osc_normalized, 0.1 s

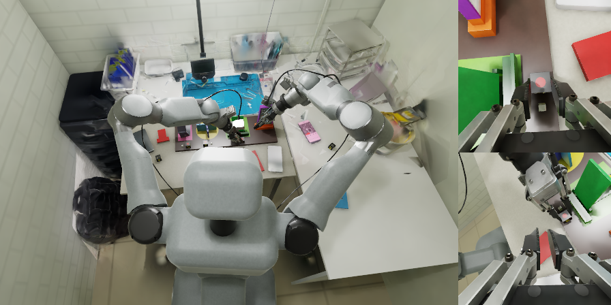R 505 -119 181, -17 60 -78, 87 -29 -41, 15. L 530 -60 29, 8 -49 -87, -99 -15 0, 24. Camera -187 -14 1140, 50 1 -87, 4 -100 1

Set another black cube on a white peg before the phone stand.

[0.000, 0.000, 0.000, 0.000, 0.000, 0.000, 0.67, 0.000, 0.000, 0.044, 0.000, 0.000, 0.000, 1.00]
